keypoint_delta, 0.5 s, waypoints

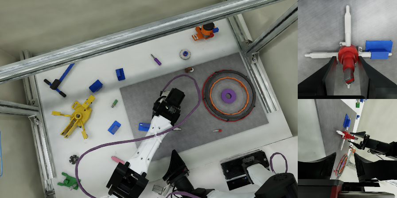R 107 872 -74, -50 40 77, -25 -91 31, 63. L 56 896 54, 0 100 3, -99 0 13, 41. Camera 956, 0 98 19, 100 0 0

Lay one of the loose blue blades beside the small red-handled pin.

R500500500501504499499496501 L499432498504501501495500502
